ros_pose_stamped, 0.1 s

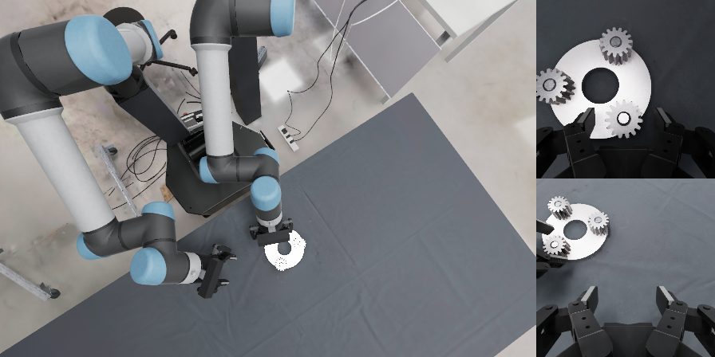R 820 -263 106, 42 32 -85, 62 -79 0, 65. L 818 -96 39, 41 -17 -89, -39 -92 0, 65. Camera 769 -83 926, -14 9 -99, 55 83 0
right_pose: {position: {x: 0.8200, y: -0.2628, z: 0.1058}, orientation: {x: -0.909, y: -0.314, z: -0.261, w: 0.089}}
right_gripper: {position: 0.0652}
left_pose: {position: {x: 0.8179, y: -0.0958, z: 0.0387}, orientation: {x: 0.954, y: -0.194, z: 0.225, w: 0.046}}
left_gripper: {position: 0.0648}

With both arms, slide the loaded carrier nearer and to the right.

right_pose: {position: {x: 0.8201, y: -0.2630, z: 0.1058}, orientation: {x: -0.909, y: -0.314, z: -0.260, w: 0.089}}
right_gripper: {position: 0.0653}
left_pose: {position: {x: 0.8187, y: -0.0940, z: 0.0549}, orientation: {x: 0.954, y: -0.194, z: 0.224, w: 0.046}}
left_gripper: {position: 0.0647}
